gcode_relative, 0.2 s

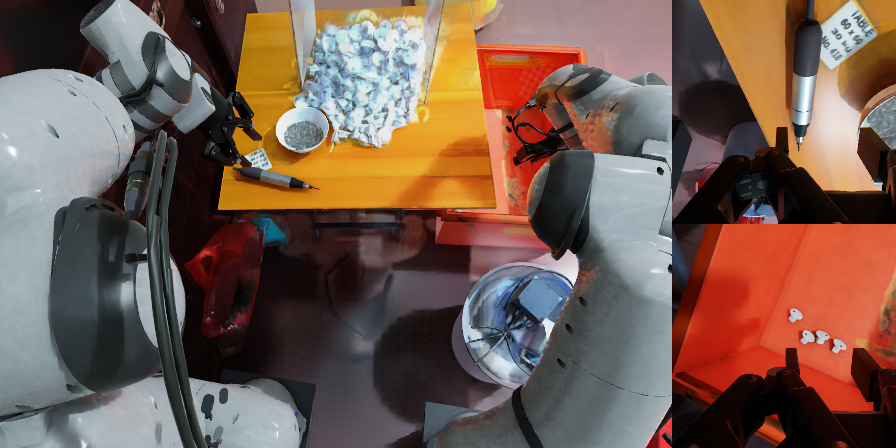R 668 -318 377, 13 33 -93, 40 -88 -26, 46. L 485 288 607, 0 -37 -93, 99 -15 6, 57. Camera 65 1 1310, 37 12 -92, 15 -99 -7

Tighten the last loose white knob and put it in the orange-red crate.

T1 G91 G1 X0.1 Y0.0 Z-0.4 A0.0 B0.0 C0.0 S45.4
T2 G91 G1 X0.0 Y0.0 Z0.0 A0.0 B0.0 C0.0 S56.5
